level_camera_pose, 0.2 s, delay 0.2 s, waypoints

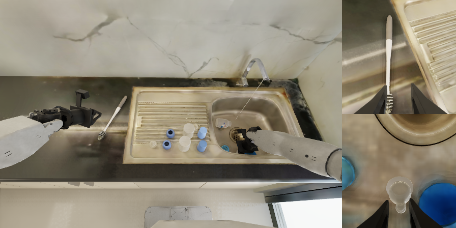R 414 965 296, 1 100 -8, 100 0 8, 25. L -326 645 366, 32 77 56, 93 -13 -36, 29. Base. Head 0 60. Camera 812, 0 87 49, 100 0 0
R604741324501600492600500508025 L419661342532577556593487464029 B500500500 E500500

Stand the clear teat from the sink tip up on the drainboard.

R603741324501600491600500508001 L419661342533577554592487464030
